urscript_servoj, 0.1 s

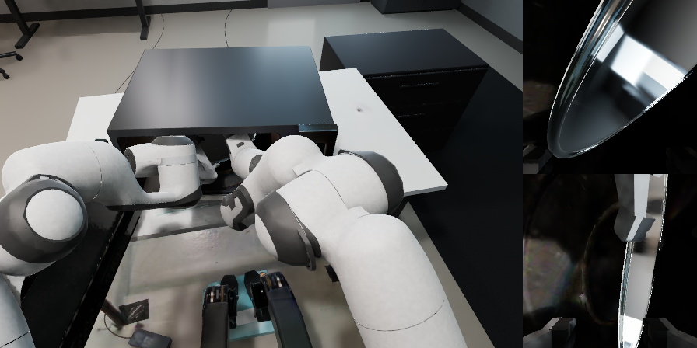R joints 24 49 -10 -103 -1 203 -45, 742 -46 133, 78 16 -61, 55 29 78, 48. L joints 19 56 -45 -87 -70 172 13, 767 45 154, 57 -64 -51, 82 41 41, 78. Camera 11 -8 854, 67 -10 -74, -15 -99 0
servoj([0.4135, 0.8506, -0.1732, -1.7900, -0.0204, 3.5412, -0.7806]) # right
rq_move(98) # right
servoj([0.3273, 0.9789, -0.7852, -1.5271, -1.2165, 3.0010, 0.2226]) # left
rq_move(0) # left

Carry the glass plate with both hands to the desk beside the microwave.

servoj([0.4106, 0.8973, -0.1809, -1.6972, -0.0141, 3.5039, -0.7745]) # right
rq_move(91) # right
servoj([0.3211, 0.9816, -0.7754, -1.5010, -1.2076, 2.9982, 0.2113]) # left
